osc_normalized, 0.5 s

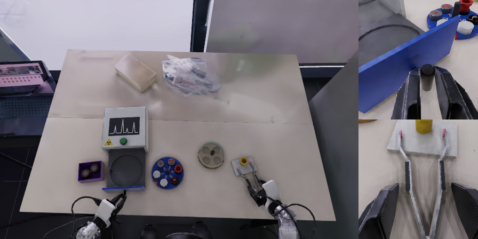R 261 -291 16, 75 35 -56, 41 -91 -2, 55. L 199 223 56, 78 -50 -38, -54 -84 -1, 14. Camera 78 15 985, 43 0 -90, 2 -100 0

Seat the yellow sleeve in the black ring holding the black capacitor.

[0.247, 0.110, 0.181, -0.054, 0.121, 0.016, -0.08, 0.000, 0.000, 0.000, 0.000, 0.000, 0.000, 1.00]
